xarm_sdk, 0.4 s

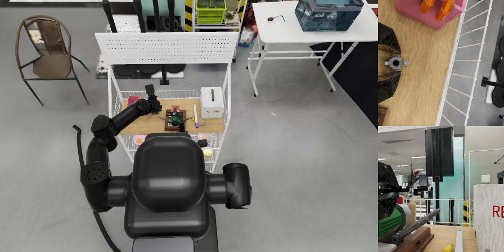R 517 -38 133, 99 11 -1, -1 -1 -100, 5. L 635 132 31, 46 12 -88, 25 -97 0, 27. Camera -196 -49 1268, 50 -3 -87, -3 -100 2
right.set_servo_cartesian([517.3, -38.3, 132.8, -90.4, -0.5, -83.9])
right.set_gripper_position(45)
left.set_servo_cartesian([635.4, 131.8, 31.3, 179.7, -28.1, 14.7])
left.set_gripper_position(243)

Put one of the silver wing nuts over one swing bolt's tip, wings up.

right.set_servo_cartesian([517.4, -38.3, 133.0, -90.4, -0.5, -83.9])
right.set_gripper_position(0)
left.set_servo_cartesian([634.7, 131.2, 44.6, 179.9, -28.0, 14.5])
left.set_gripper_position(0)
